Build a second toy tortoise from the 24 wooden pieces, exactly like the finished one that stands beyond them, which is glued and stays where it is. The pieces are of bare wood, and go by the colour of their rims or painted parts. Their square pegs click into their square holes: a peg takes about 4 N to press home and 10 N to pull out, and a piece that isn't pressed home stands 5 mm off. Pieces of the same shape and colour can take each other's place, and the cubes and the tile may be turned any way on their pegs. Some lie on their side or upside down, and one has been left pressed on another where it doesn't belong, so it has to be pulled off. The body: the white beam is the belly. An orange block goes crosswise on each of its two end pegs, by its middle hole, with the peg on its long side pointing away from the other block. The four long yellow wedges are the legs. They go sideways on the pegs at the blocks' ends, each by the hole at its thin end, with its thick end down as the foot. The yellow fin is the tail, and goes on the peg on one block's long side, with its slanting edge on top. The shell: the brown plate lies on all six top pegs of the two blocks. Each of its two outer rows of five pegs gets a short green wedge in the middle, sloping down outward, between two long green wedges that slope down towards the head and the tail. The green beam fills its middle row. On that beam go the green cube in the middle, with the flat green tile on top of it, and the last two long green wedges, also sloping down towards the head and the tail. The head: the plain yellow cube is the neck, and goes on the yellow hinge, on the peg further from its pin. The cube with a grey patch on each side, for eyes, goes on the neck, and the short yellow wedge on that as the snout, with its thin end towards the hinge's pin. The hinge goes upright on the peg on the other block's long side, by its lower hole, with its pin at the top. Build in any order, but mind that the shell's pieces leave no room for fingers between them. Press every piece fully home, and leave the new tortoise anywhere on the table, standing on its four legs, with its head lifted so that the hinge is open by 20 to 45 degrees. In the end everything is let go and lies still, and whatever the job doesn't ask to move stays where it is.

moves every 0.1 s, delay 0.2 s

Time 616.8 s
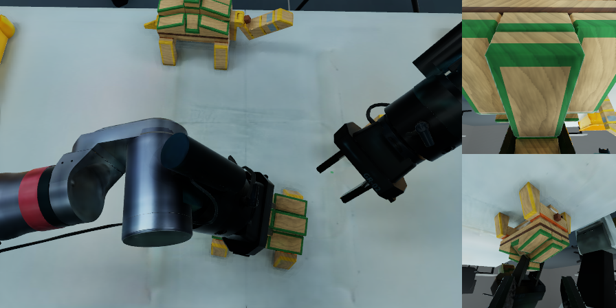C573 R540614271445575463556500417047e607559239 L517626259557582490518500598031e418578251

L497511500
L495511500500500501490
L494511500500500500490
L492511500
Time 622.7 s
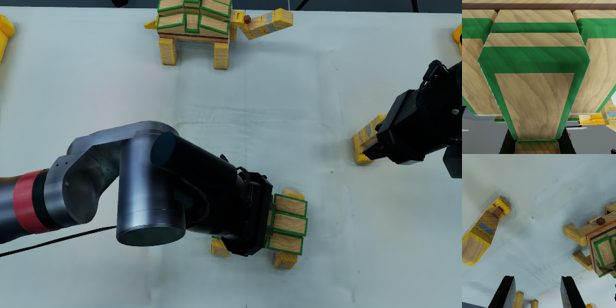C573 R561615290474596499436482425047e613549237 L517626258561579489519499598031e417578250

R519508517503534492500
R517509516504533493500
R513509512504527495500
R511508509504521496500e494514497
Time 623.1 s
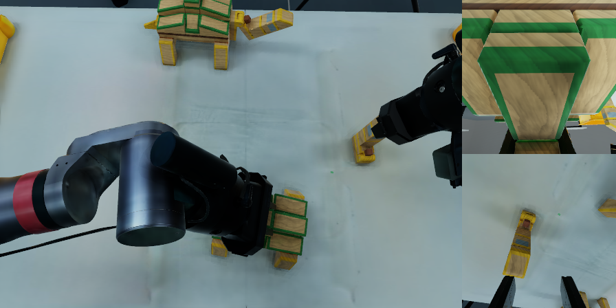C573 R570618298490599511406494467047e612552238 L517626258561579489519499598031e416578250

R508507505503515497500e495513497
R505505503502511498500
R503502502501505499500
hold
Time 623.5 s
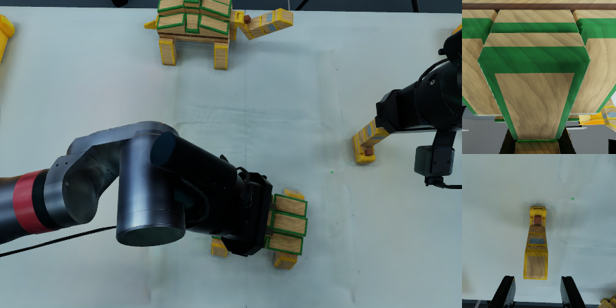C573 R574621301499598517400500495047e610556237 L517626258561579489519499598031e416578250

hold
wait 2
R500509501
R500518502499501500500
R500526501
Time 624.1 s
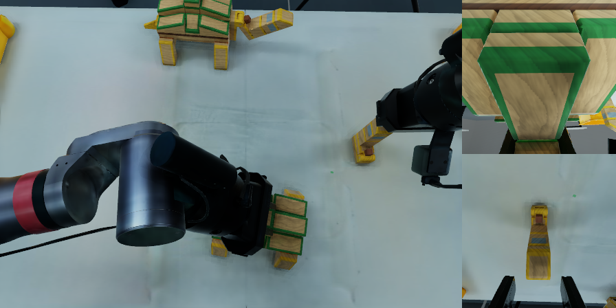C573 R574621302500598518400500498047e609557237 L517626258561579489519499598031e416578250

R500527503
R499526503
R499526502
R499521501
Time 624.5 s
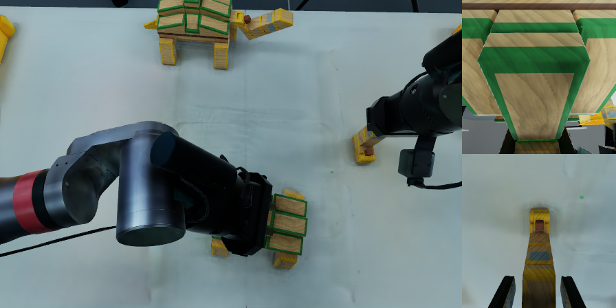C573 R575631303500599517400500499047e607561237 L517626258561579489519499598031e416578250

R500516501
R500508501
R500502500e497505498
Re498504498
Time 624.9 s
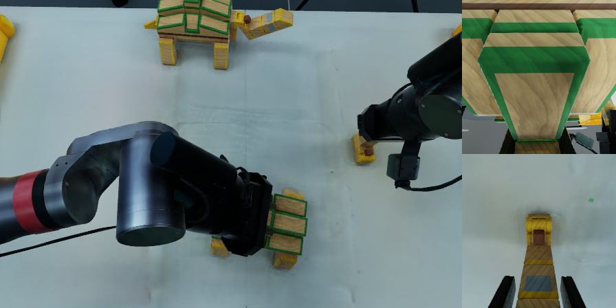C573 R575639303500599517400500499047e604564237 L517626258561579489519499598031e416578250

hold
hold
hold
R500500500500500500460
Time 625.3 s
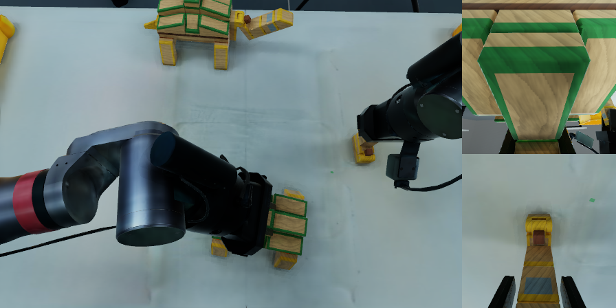C573 R575639304500599517400500499047e603565237 L517626258561579489519499598031e416578250

R500500500500500500460
R500500500500500500466
R500500500500500500469
R500500500500500500469
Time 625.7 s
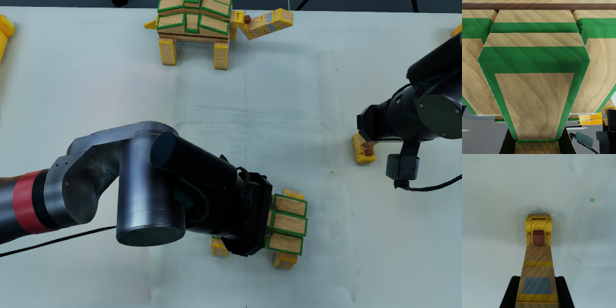C573 R575639304500599517400500499031e603565237 L517626258561579489519499598031e416578250

R500500500500500500469
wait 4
R500490500
R500480500
R499476495500507507490
R497478488500514514490
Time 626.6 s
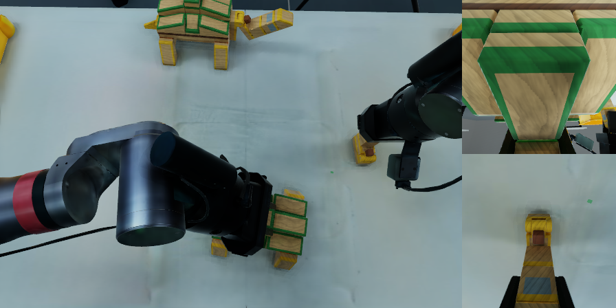C573 R574637303500599516400500499031e604565236 L517626258561579489519499598031e416578250

R498488478498521521490
R496495473496525526490
R497501467492527527490
R496503466490526528490e498514454
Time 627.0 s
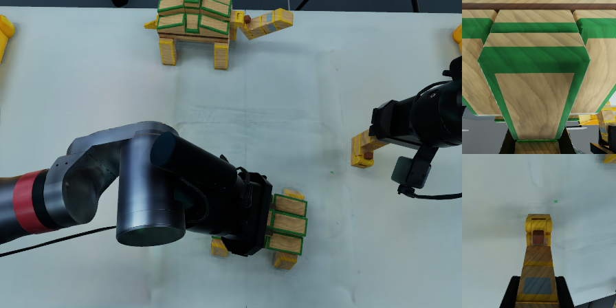C573 R572630297480597517405477522031e609563227 L517626258561579489519499598031e416578250

R495507464486525528490e492517459
R495510462483524528490
R495510462482523528490
R495511462482522529490
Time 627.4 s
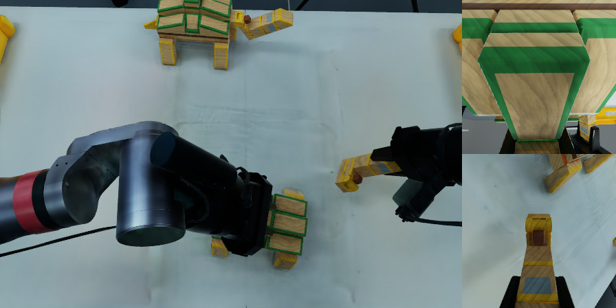C573 R569631283449585515435450558031e608567211 L517626258561579489519499598031e416578250

R495511463481522529490
R495511464480521528490
R495513465478518528490
R495515467476516528490
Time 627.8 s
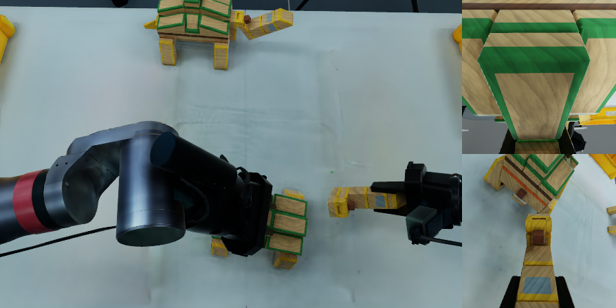C573 R566635268422561516479451585031e603572200 L517626258561579489519499598031e416578250

R494516472475512527490
R494515475476509526490
R487512485482506520490
R480509493487504514490
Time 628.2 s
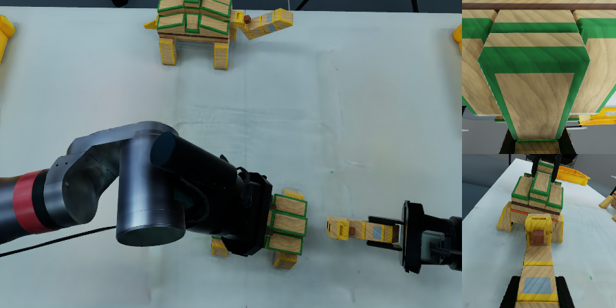C573 R565640255408536518510477597031e597578200 L517626258561579489519499598031e416578250

R479503501494502507490
R482500503498501502490
R491499503
R497500501
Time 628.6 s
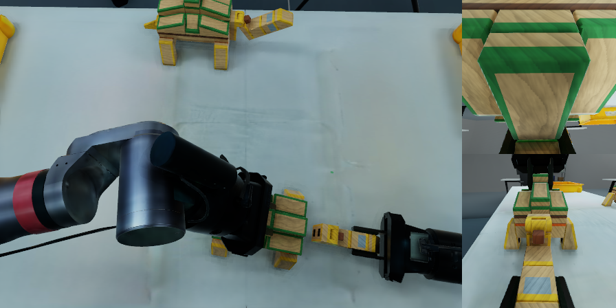C573 R557644250403519518518500598031e591583208 L517626258561579489519499598031e416578250

hold
hold
R498500503
R495499504
R494499504
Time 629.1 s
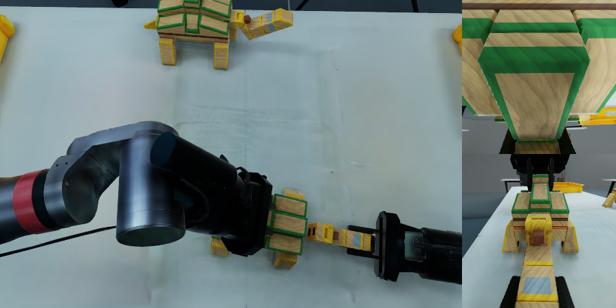C573 R556644251403519518518500598031e591583207 L517626258561579489519499598031e416578250

R495500501
R496500501
R496500500
R495501500
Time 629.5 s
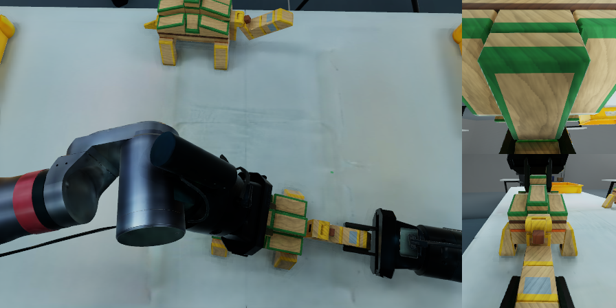C573 R554644252404519519519500598031e590583206 L517626258561579489519499598031e416578250

R495501500
R496500501e504498501
R497499500e504497501
R498498500
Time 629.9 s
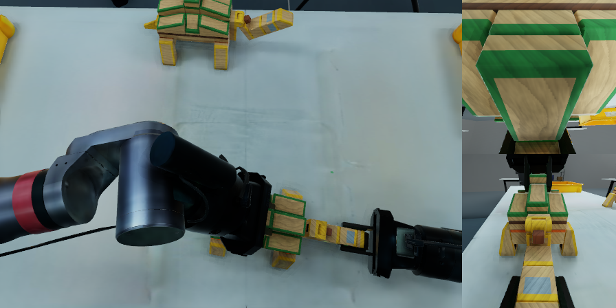C573 R553644252404519519519500598031e590583206 L517627259560579489519499598031e416578250

hold
hold
hold
hold
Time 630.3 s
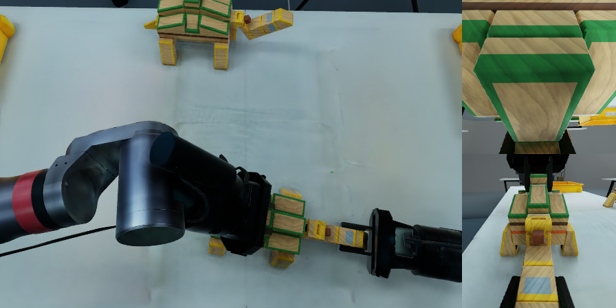C573 R553644252404519518519500598031e591583206 L517627259560579489519499598031e416578250

R496500501
R494500501
R492500501
R490500501
R491500501
R492500501
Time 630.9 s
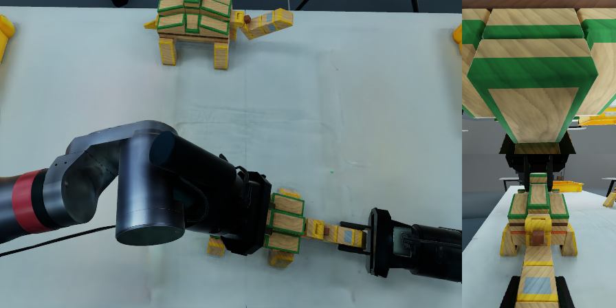C573 R552644252404520519519500598031e591583205 L517626259561579489519499598031e416578250

R494500500
R495500500
R495500500
R495500500
